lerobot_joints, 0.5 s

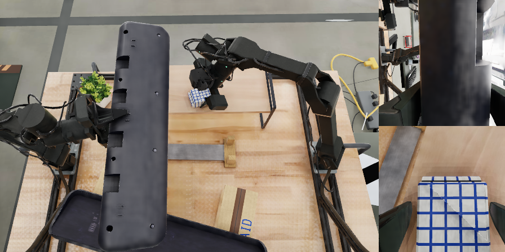R joints -28 118 109 -61 -20 -42, 184 -20 165, -14 46 -88, 96 27 -1, 72. L joints -17 41 45 -2 -29 -88, -2 169 383, 22 -97 4, -3 3 100, 55. Camera -305 13 1015, 41 0 -91, 0 -100 0
{"right_j1.pos": -28.4, "right_j2.pos": 118.3, "right_j3.pos": 109.1, "right_j4.pos": -61.3, "right_j5.pos": -20.3, "right_j6.pos": -41.8, "right_grip.pos": 89, "left_j1.pos": -16.5, "left_j2.pos": 41.2, "left_j3.pos": 44.7, "left_j4.pos": -2.1, "left_j5.pos": -29.1, "left_j6.pos": -88.3, "left_grip.pos": 67}

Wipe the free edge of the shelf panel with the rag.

{"right_j1.pos": -29.3, "right_j2.pos": 116.9, "right_j3.pos": 109.0, "right_j4.pos": -61.8, "right_j5.pos": -21.4, "right_j6.pos": -42.2, "right_grip.pos": 93, "left_j1.pos": -16.6, "left_j2.pos": 41.2, "left_j3.pos": 44.7, "left_j4.pos": -2.1, "left_j5.pos": -29.1, "left_j6.pos": -88.3, "left_grip.pos": 49}
